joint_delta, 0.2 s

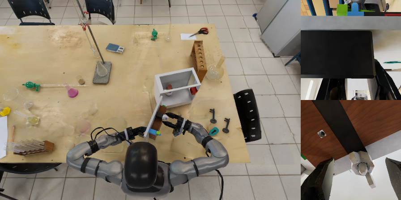R joints -69 -90 92 -13 -66 18 -53, 282 -100 209, 38 93 0, -81 33 48, 65. L joints -76 93 -91 -39 20 -13 29, 220 14 210, 32 -95 0, 0 0 -100, 22. Camera -12 -25 1024, 44 1 -90, 0 -100 -1

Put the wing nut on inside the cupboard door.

R541527500545245778597501 L500500500500500500500488
